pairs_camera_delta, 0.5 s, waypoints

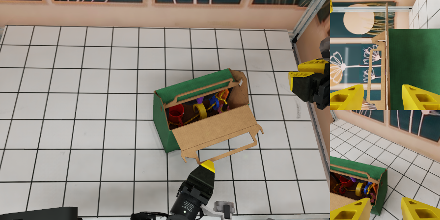R 287 -81 609, -56 -43 71, 79 -53 31, 30. L 100 138 678, 50 -77 40, -6 43 90, 40. Camera 859, 5 -44 -90

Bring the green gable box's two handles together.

R: position x=+0 y=+0 z=+0 rotation rx=+0.0 ry=-0.1 rz=+0.0 grip=+1 | L: position x=+17 y=-17 z=+18 rotation rx=-1.2 ry=+0.0 rz=+1.3 grip=+1
